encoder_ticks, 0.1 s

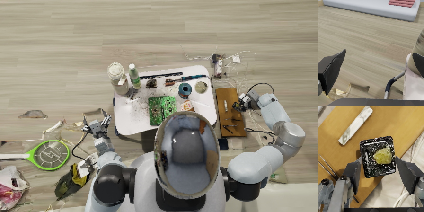R joints -19 40 -45 40 36 -10 -40, 477 -477 74, 25 23 -94, 68 -74 0, 49. L joints 113 -70 -39 -135 -27 2 -32, 339 394 438, 88 40 -26, 42 -91 0, 92. Camera -11 53 1513, 33 0 -94, -2 -100 -1
1831,2508,1538,2504,2455,1938,1593,49,3330,1248,1606,511,1740,2068,1682,92

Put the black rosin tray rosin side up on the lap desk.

1831,2476,1543,2563,2461,1907,1603,7,3330,1248,1606,511,1740,2068,1682,92
